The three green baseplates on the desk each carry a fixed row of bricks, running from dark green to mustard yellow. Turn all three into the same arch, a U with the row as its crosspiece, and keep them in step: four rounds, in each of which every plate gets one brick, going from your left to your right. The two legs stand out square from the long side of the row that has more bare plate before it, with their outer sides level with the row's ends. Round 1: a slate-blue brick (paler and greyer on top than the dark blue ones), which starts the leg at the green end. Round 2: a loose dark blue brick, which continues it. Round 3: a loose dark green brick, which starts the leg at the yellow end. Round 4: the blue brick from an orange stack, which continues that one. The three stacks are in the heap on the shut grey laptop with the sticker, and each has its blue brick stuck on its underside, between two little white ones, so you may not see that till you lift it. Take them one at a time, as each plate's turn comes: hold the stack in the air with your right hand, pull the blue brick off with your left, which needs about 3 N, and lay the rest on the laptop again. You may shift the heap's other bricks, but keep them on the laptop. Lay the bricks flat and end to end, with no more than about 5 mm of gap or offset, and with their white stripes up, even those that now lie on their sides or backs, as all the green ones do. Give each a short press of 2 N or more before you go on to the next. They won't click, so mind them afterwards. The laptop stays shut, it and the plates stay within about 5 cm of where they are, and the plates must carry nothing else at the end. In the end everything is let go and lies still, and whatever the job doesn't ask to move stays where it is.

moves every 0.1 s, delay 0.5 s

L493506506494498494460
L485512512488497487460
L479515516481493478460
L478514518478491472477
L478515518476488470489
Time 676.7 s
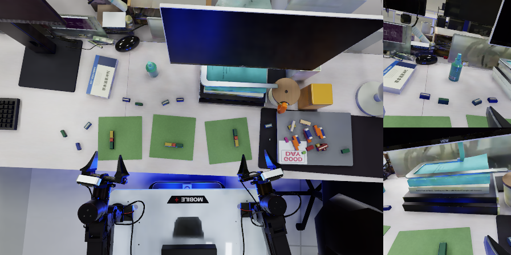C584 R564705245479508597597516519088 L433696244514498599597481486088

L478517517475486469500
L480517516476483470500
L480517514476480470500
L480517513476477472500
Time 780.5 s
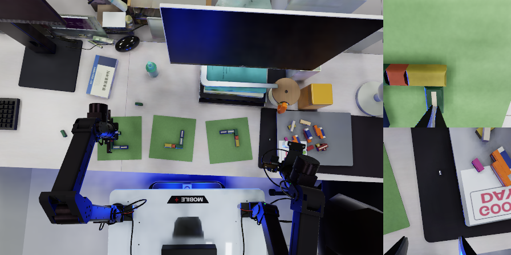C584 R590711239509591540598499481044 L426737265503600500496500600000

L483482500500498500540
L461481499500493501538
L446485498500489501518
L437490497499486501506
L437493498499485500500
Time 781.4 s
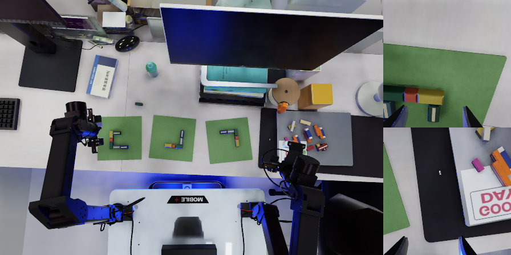C584 R590711239509591540598499481044 L409730265501600501484499599048

L453509498500490499500
L468514499500493499500
L487511501
L496504503
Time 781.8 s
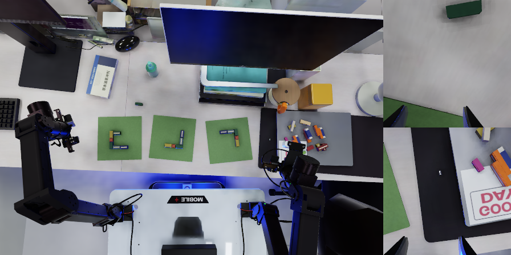C584 R590711239509591540598499481044 L381728265499600500460499592048

L499500503
L500501502
hold
hold
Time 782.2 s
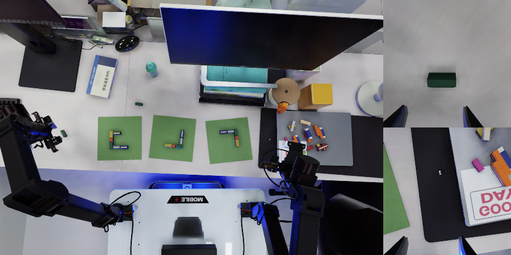C584 R590711239509591540598499481044 L368732263499600499450500587048

hold
hold
hold
hold
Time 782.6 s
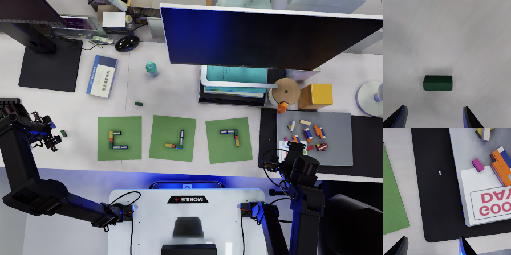C584 R590711239509591540598499481044 L367731264499600500450500587048

hold
L500508499
L500515499
L499519499500500499500
L499520500
L499517501
L500514502
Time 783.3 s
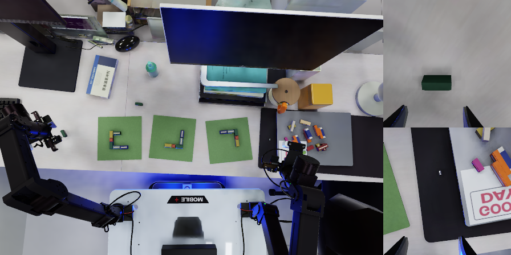C584 R590711239509591540598499481044 L367733264500600500451500587048

L500508502
L500505501
L500502501
hold
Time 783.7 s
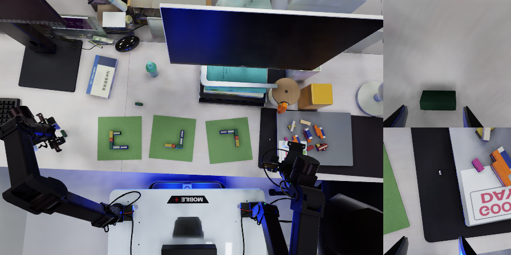C584 R590711239509591540598499481044 L367740263501600500450501587048

hold
hold
R488499501500493498484 L501500500500500500460
R475497502500487495484 L500500500500500500460
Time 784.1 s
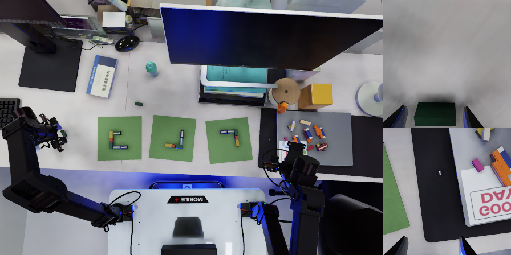C584 R590711239509591540598499481044 L367742263501600500450500587048

R461496501500478492490 L500500500500500500466
R454496500501472489500 L500500500500500500471
R449495501502467486500 L502489500500501499471
R449494502503463484500 L505479500501502499471
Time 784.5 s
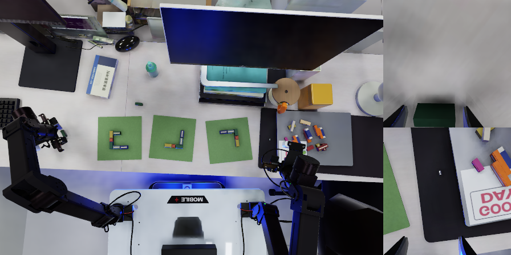C584 R589711239509591541599498484038 L367743263501600500450500587035

R451493504504461483500 L529470497503506495490
R452492505506460483500 L551465494505510492490
R452492505507459483500 L567471493506514488490
R452492505508459483500 L572480492507516486490
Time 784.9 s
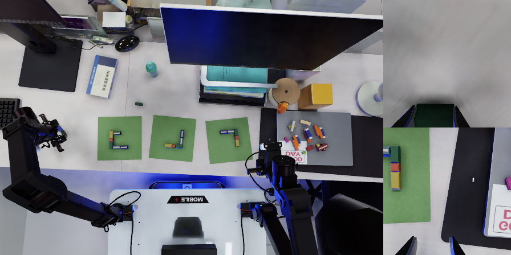C584 R573710239504590544598488515028 L367742263501600500450500587031

R452492505509459483500 L572486492507517484490
R453492505510459483500 L572486493507518483490
R452492505511459483500 L572486493507519482490
R451492505512458483500 L573486492506520481490
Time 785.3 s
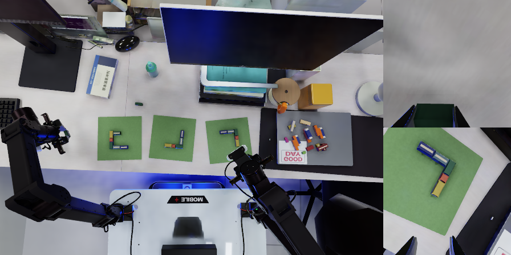C584 R552708240497587549569466564028 L383731262510599505460499592031

R449492505513458483500 L573485491505520481490
R448491505514458484500 L573485491504520480490
R445491505515459484500 L573485491503519480490
R442491504516459485500 L573485491502518480490
